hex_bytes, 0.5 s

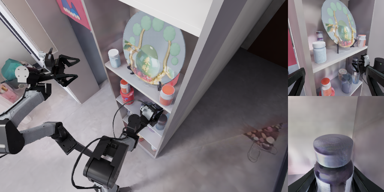R 78 695 356, 73 5 68, 68 -1 -73, 51. L -316 481 457, 98 -13 16, 16 0 -99, 98. Camera 921, 0 85 53, 100 0 0

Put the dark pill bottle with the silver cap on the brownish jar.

7948AF83075F8168009FC800800800800800800000
